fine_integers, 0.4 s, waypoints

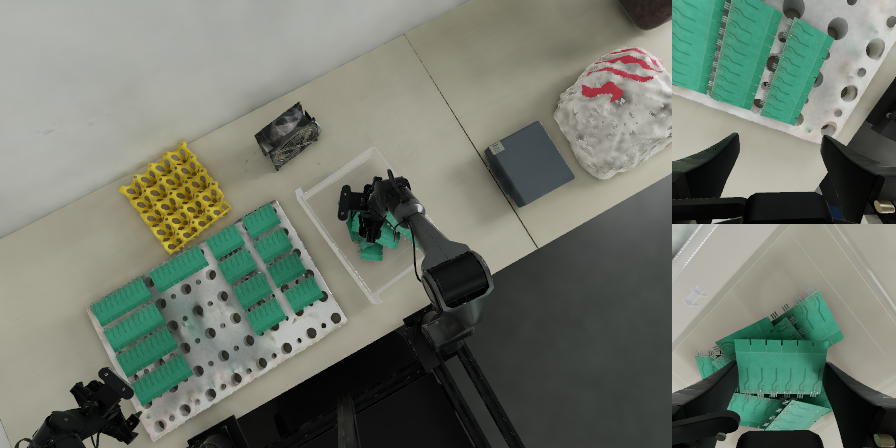R 317 -283 50, 2 17 -99, 80 -60 -8, 83. L 203 407 128, -1 -1 -100, -92 -38 1, 82. Camera 194 -121 1111, 13 -8 -99, -48 -88 0
31659,-28251,4968,-26848,-13363,-1415,8260,20286,40670,12804,26012,-17388,-80,8189

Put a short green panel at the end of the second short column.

30783,-21276,9480,-23997,-18613,-1168,4198,20301,40655,12804,26015,-17383,-71,8180
